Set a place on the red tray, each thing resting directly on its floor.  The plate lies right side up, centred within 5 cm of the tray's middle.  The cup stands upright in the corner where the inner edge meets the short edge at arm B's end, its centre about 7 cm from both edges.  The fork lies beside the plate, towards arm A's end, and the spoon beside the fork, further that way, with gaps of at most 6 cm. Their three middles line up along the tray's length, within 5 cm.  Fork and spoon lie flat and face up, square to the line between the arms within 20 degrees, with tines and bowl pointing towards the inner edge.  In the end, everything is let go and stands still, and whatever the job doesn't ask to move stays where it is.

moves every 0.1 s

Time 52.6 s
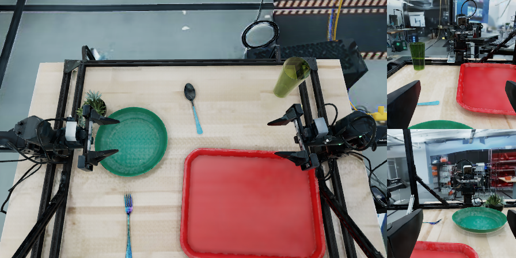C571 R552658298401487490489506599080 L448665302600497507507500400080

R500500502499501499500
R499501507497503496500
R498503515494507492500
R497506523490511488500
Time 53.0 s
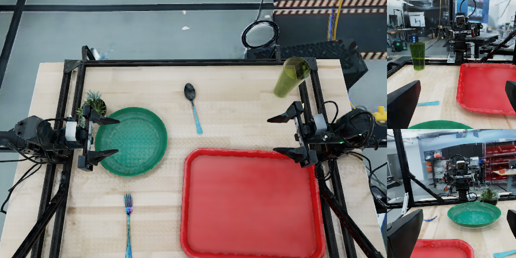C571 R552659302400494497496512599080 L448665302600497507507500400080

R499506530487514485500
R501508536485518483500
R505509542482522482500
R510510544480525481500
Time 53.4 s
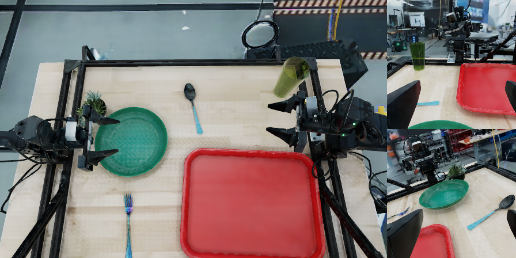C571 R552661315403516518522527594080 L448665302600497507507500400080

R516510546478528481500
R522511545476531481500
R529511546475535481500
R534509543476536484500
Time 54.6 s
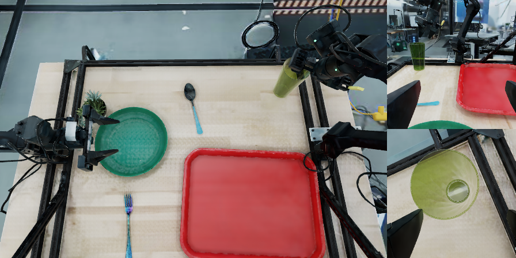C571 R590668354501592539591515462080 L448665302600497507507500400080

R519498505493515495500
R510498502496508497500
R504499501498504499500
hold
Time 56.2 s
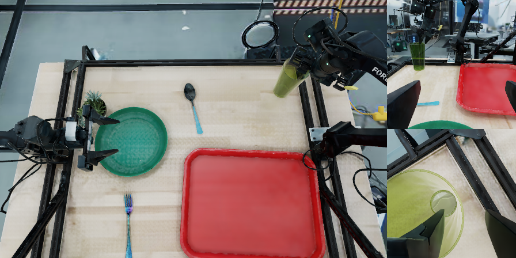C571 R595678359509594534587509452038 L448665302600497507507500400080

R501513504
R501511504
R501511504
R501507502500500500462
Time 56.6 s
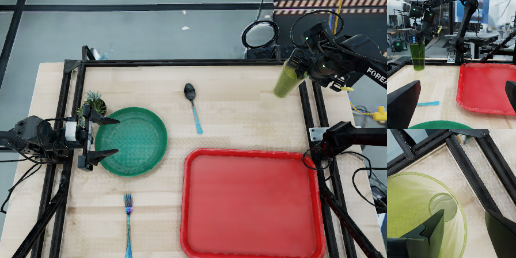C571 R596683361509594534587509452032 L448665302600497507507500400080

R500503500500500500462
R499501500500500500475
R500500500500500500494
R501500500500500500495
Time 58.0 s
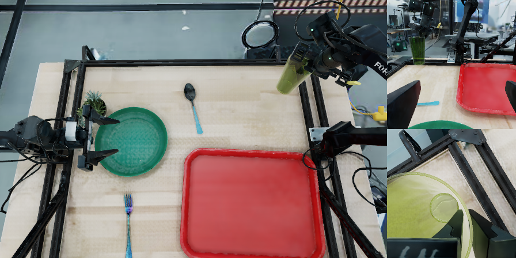C571 R595675361509594533587509452006 L448665302600497507507500400080

R500484500
R500486500
R500492500
R500497500
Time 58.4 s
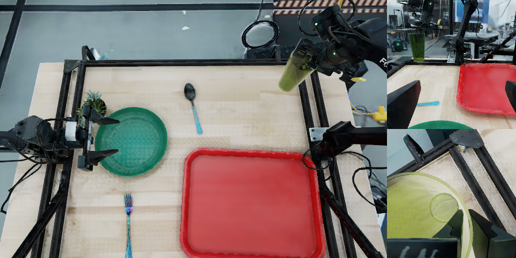C571 R596670361509594533587509452006 L448665302600497507507500400080

hold
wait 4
R497500498500498500495
R490499493500491500495
R481500484498481500495
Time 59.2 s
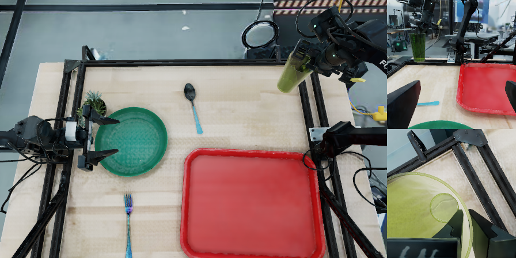C571 R593669359507594534591509459006 L448665302600497507507500400080

R474501475497472499495
R468501466497464499495
R467502458498457499495
R468503451498452500495
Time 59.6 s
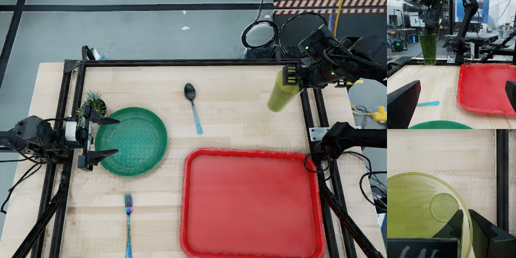C571 R581670344490595530599507509005 L448665302600497507507500400080

R473504445498448499495
R478504440498445499495
R486505439499444500495
R494506439500444501495
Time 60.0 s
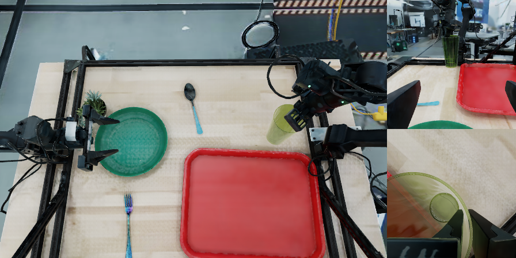C571 R575671323475596516573507568005 L448665302600497507507500400080

R501506443500446501495
R507506447500449501495
R511505454500454502495
R514506462500459502495
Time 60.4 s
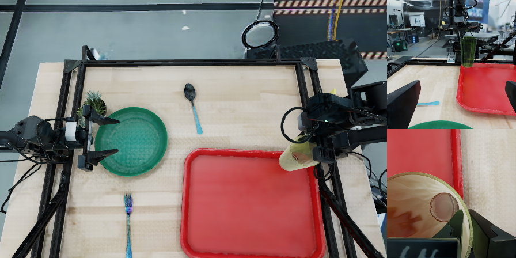C571 R579674301469595493503508600005 L448665302600497507507500400080

R514505471500467502495
R512504479500476502495
R507502487499485501495
R503501495499494500495
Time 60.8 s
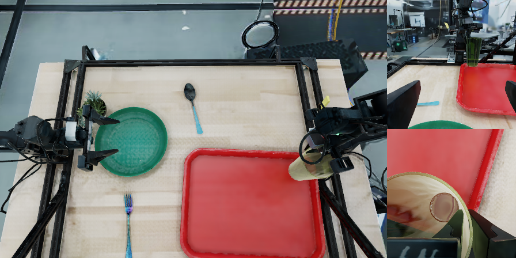C571 R583675294471594484474509596005 L448665302600497507507500400080

hold
hold
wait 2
R500506500
R499512501
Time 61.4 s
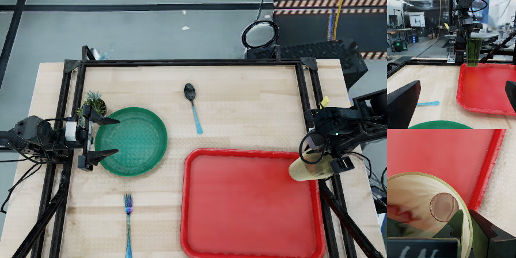C571 R583676294471594483473509596005 L448665302600497507507500400080

R499515502
R499513502
R500511500
R500509500
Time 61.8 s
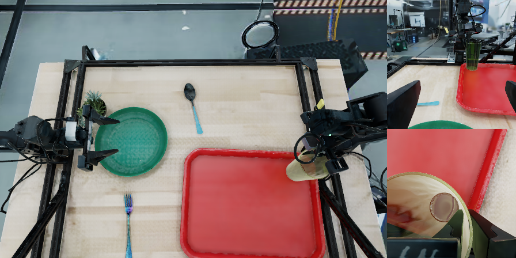C571 R583681294471594483473509596005 L448665302600497507507500400080

R500506500
R500503501
R501502500500501500523
R500502500500501500523
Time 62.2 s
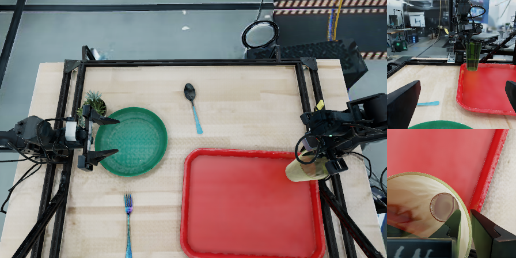C571 R583682294470594482473509596017 L448665302600497507507500400080

R500501500500500500518
hold
hold
hold
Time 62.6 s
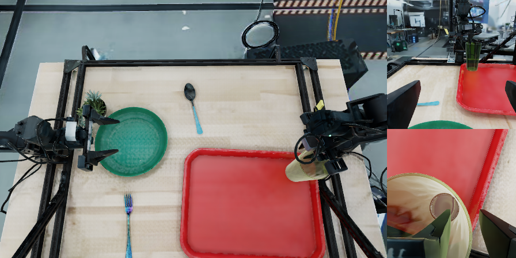C571 R583682294470594483473509596027 L448665302600497507507500400080

hold
R500494500
R499488500
R498485500
R498485500
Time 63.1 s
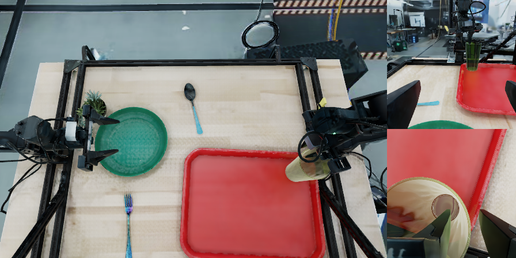C571 R582678294469593482473509596027 L448665302600497507507500400080

R498485500
R499491500
R499491499500500500509
R499488500501500500509
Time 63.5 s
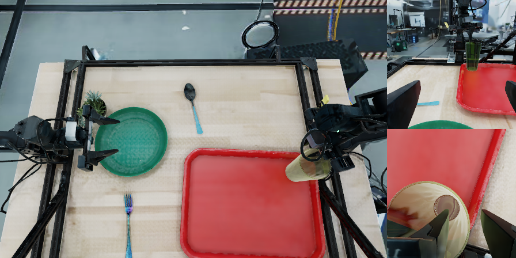C571 R582674294469593482473509596030 L448665302600497507507500400080

R499484500500500500506
R499485500
R498485500
R498486499
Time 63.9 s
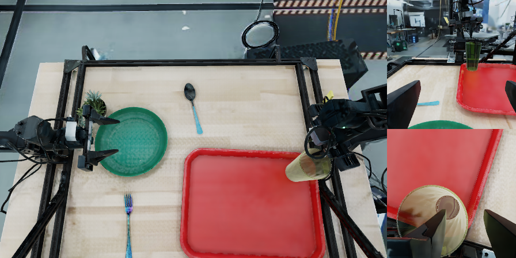C571 R582668294469593483473509596036 L448665302600497507507500400080

R499492500
R500497500
hold
hold
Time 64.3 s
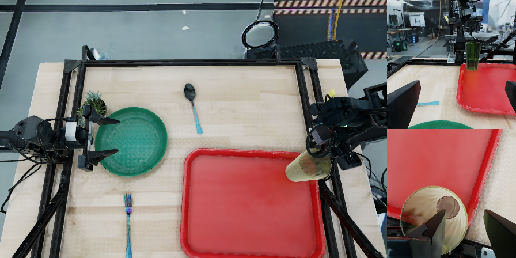C571 R581666294469593483473509596036 L448665302600497507507500400080

hold
hold
R495499505501503503500
R483495517503511510500
R471491534507519518500
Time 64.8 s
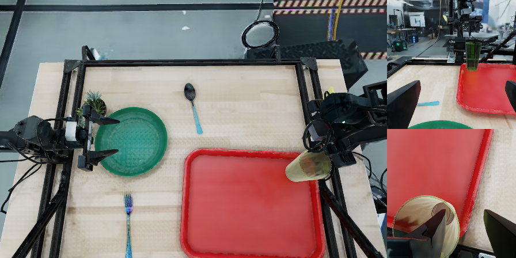C571 R577665298461591488481505598036 L448665302600497507507500400080

R468485545509524522500
R476483546509524520500
R487487534507517513500
R495495515503507505500
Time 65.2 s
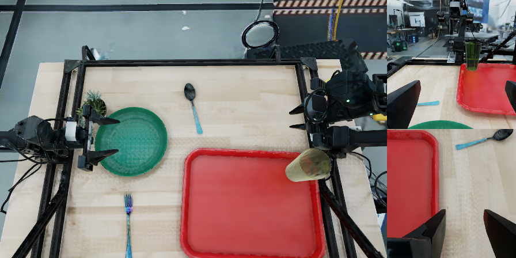C571 R568660313441580510509494599036 L448665302600497507507500400080

R500500503
hold
hold
hold
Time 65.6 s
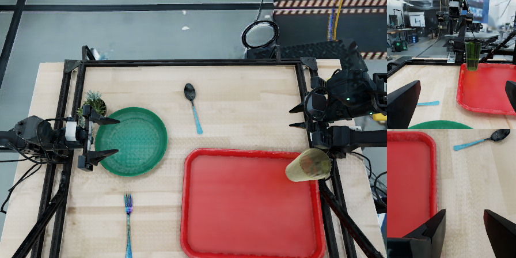C571 R568660313441580510509494599036 L448665302600497507507500400080

hold
L500502499500500502500
L501508495499502506500
L502516489499504513500
L502523484498505519500
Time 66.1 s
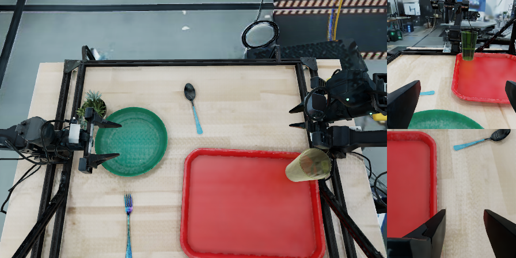C571 R568660313441580510509494599036 L449669299600509503503500400080

L499529480499506524500
L494535478502507528500
L488538475506508532500
L483538476510508534500
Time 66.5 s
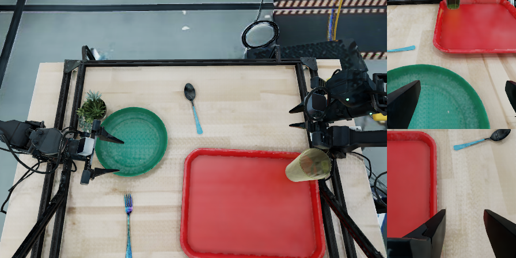C571 R568660313441580510509494599036 L446683289587548495493502400080

L477538480514508535500
L473533484518508532500
L470527488523509530500
L471519493526510526500
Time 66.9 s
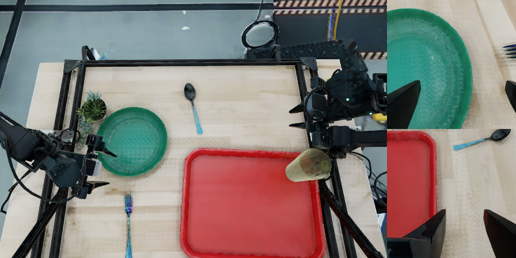C571 R568660313441580510509494599036 L435696283557582504476521405080

L473512497527510522500
L476506498527510518500
L481501500527510514500
L486498500524510510500
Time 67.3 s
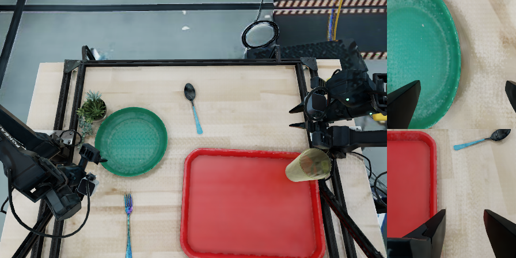C571 R568660313441580510509494599036 L426698283537588529455544423080

L490496500520508507500
L493496499515507505500
L496497500510504503500
L499498500504502501500
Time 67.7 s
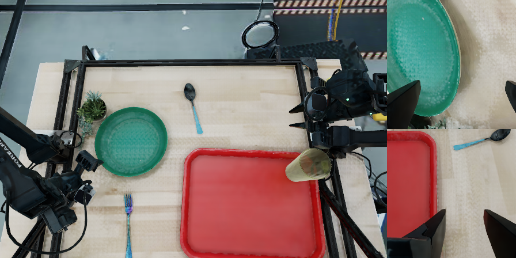C571 R568660313441580510509494599036 L423697282534584542446554436080

hold
hold
hold
hold
L503508504500500500460
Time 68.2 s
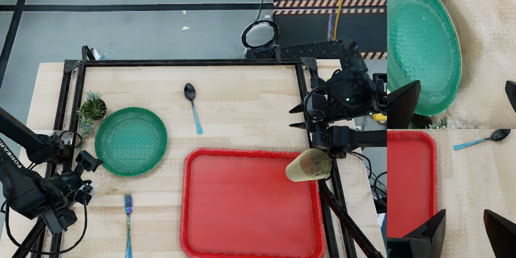C571 R568660313441580510509494599036 L423697283534584543446554436074

L506515508500500500460
L507519510500500500467
L508519510500500500486
L509520511500500500495
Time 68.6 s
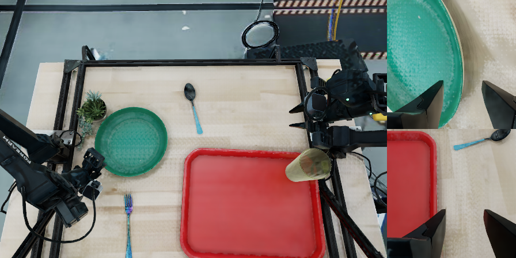C571 R568660313441580510509494599036 L426704287534584542446554435035

L510522512
L508518509
L505512506
L502506502500501500466
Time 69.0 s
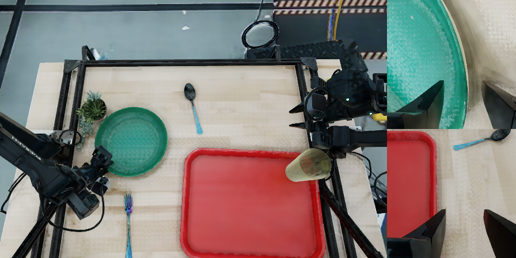C571 R568660313441580510509494599036 L429710290534584542446554435029

L501502501500500500466
L500500500500500500479
hold
hold
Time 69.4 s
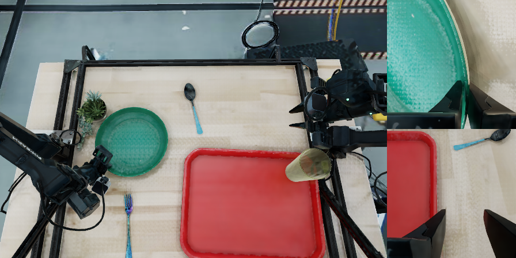C571 R568660313441580510509494599036 L429710290534584542446554436002

hold
L502490498
L504481497
L506471494
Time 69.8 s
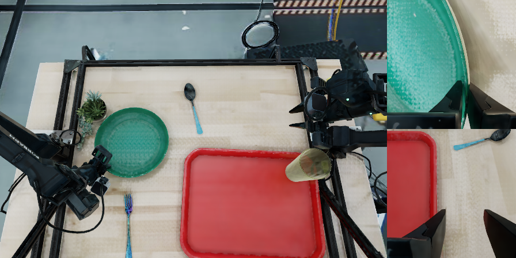C571 R568660313441580510509494599036 L430707289534585542446553435002

L507466494
L508466493
L507470495
L504483497
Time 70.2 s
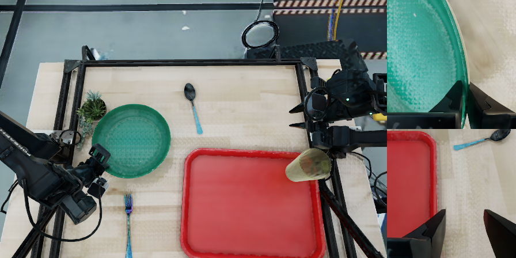C571 R568660313441580510509494599036 L432694287533585542445553435002

L502493499
hold
hold
L502499499
L508496493500503500499
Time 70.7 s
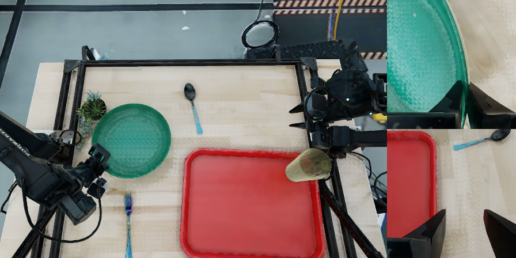C571 R568660313441580510509494599036 L433693286533585542445553435002

L515494486499505502499
L524491479498507503499
L532489473498509503499
L540489469497511503499
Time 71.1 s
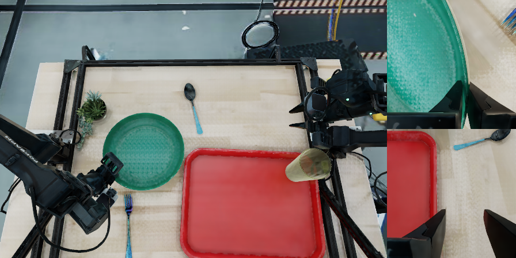C571 R568660313441580510509494599036 L444690278534587536436549441002

L547489466497513503499
L554489464497515503499
L560491465497517502499
L565493467498517500499
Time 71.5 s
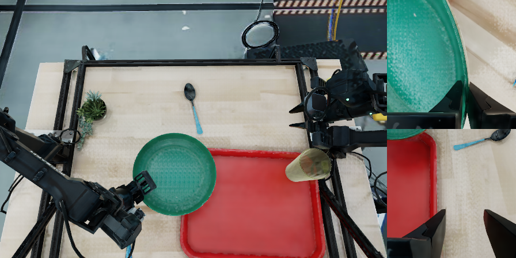C571 R568660313441580510509494599036 L466687264536590524423544453002

L569495470498518499499
L570497473498518498499
L570500478499519497499
L568500483500518495499
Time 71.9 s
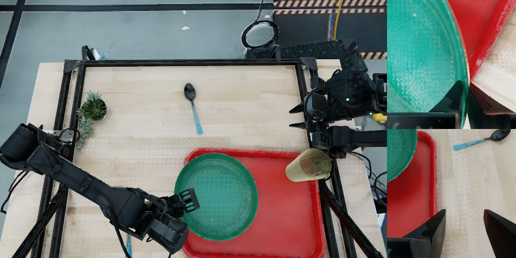C571 R568660313441580510509494599036 L491687256542590513415544470002

L566503488501517495499
L559505492502516495499
L553504495502514494499
L545505498502512494499
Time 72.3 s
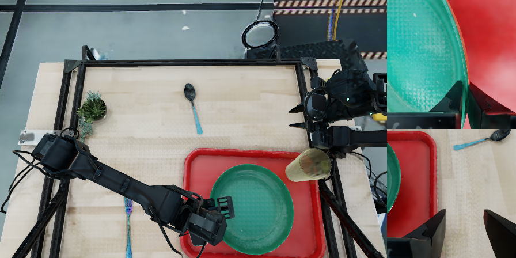C571 R568660313441580510509494599036 L517691254550587504414550492002

L536504501502510495499
L526503501501507496499
L516500501500504497499
L506499501
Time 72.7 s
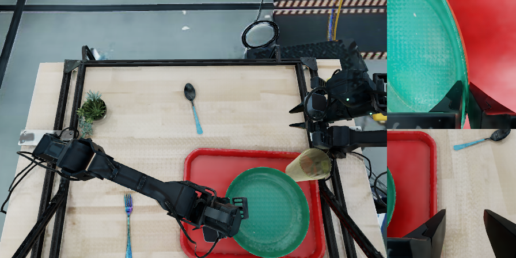C571 R568660313441580510509494599036 L526693254554584500416554500002

L502498500
hold
L501498500
hold
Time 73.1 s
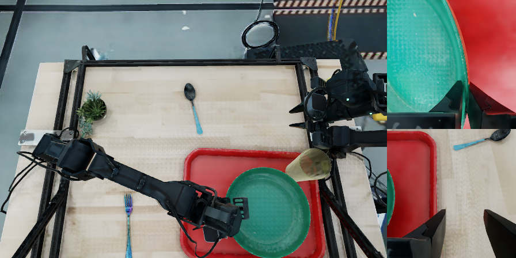C571 R568660313441580510509494599036 L526693254554584500416554500002

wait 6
L500512499
L501523500
L500531500
L500532500
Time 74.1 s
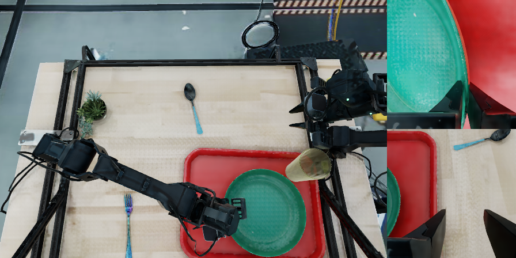C571 R568660313441580510509494599036 L526701254554584500416554500002

L500525500
L500520500
L500513500
L501509499
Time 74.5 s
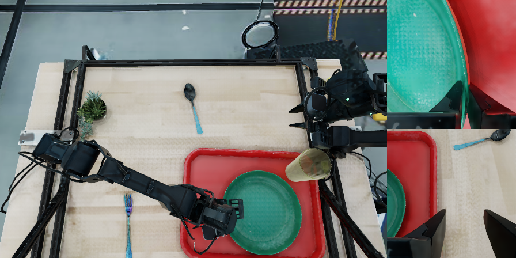C571 R568660313441580510509494599036 L526708254554584500416554500002

L500506500
L499505500
L499504500501500501529
L499503500501500501529
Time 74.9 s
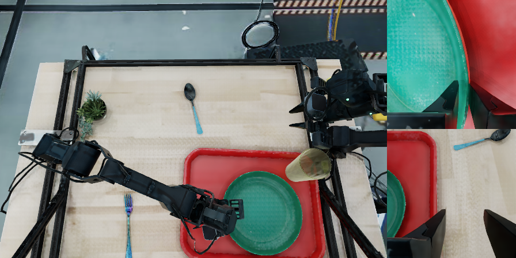C571 R568660313441580510509494599036 L526709254554584500416554500017

L499501499500500501522
hold
hold
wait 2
L493489501
